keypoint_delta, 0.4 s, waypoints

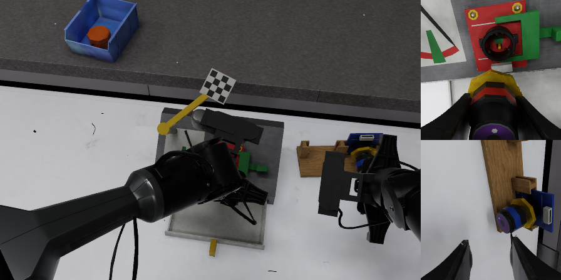R 256 645 372, 9 82 57, 13 -58 81, 31. L 8 644 375, 2 89 46, 94 14 -31, 34. Camera 758, 0 81 58, 100 0 0

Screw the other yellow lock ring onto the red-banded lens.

R500500500501497504499503496 L502485505482480535546488516
